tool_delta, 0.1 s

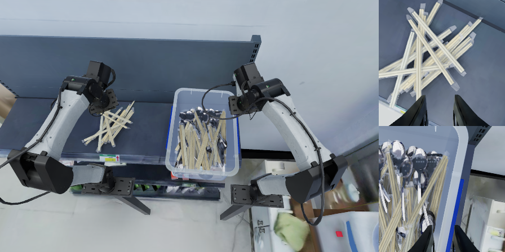R 187 647 441, -6 91 41, 99 0 15, 19. L -326 672 465, -17 91 38, 91 -1 42, 25. Camera 884, 0 87 49, 100 -1 0

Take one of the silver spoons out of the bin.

R504466520499501500499 L492504526510502478499
